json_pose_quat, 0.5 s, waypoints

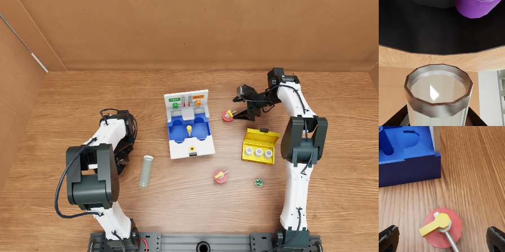R 498 -133 89, 4 79 -61, 100 -5 0, 78. L 263 403 107, -23 76 -61, -96 -28 2, 39. Camera -18 47 923, 46 1 -89, 1 -100 -1
{"right": {"position": [0.498, -0.133, 0.089], "rotation": [0.304, -0.651, -0.617, -0.322], "gripper": 0.078}, "left": {"position": [0.263, 0.403, 0.107], "rotation": [0.258, -0.714, 0.543, 0.359], "gripper": 0.039}}

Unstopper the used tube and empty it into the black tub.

{"right": {"position": [0.498, -0.132, 0.088], "rotation": [0.306, -0.652, -0.616, -0.320]}, "left": {"position": [0.262, 0.403, 0.114], "rotation": [0.268, -0.717, 0.534, 0.359], "gripper": 0.029}}
